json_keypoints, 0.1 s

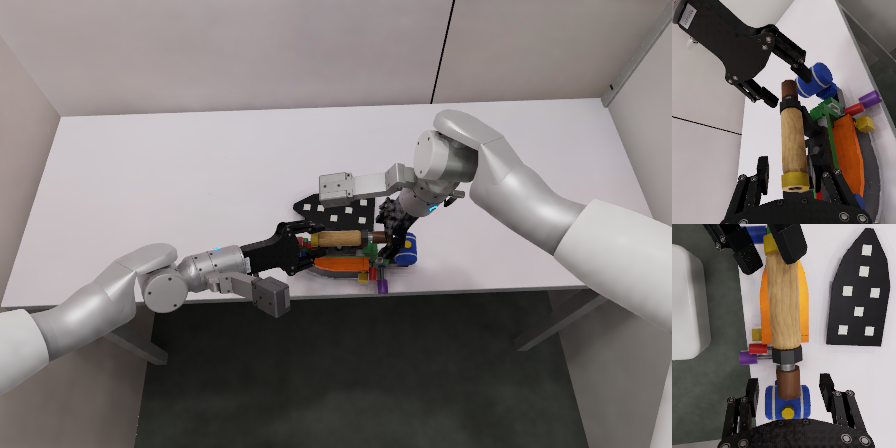R 505 -81 147, 6 25 -97, 100 2 7, 58. L 490 32 159, 41 -86 -31, -64 -3 -77, 39. Camera 147 -7 867, 47 1 -88, 0 -100 -1
{"right": {"points": [497.6, -111.7, 263.1, 466.1, -82.3, 144.6, 543.5, -80.6, 149.9]}, "left": {"points": [441.2, 135.0, 196.0, 471.4, 31.3, 135.8, 509.2, 32.8, 181.2]}}

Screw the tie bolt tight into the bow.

{"right": {"points": [490.5, -112.5, 262.0, 467.0, -82.2, 141.8, 544.0, -80.7, 152.3]}, "left": {"points": [435.1, 149.2, 220.1, 465.3, 43.4, 163.7, 505.5, 48.2, 208.4]}}
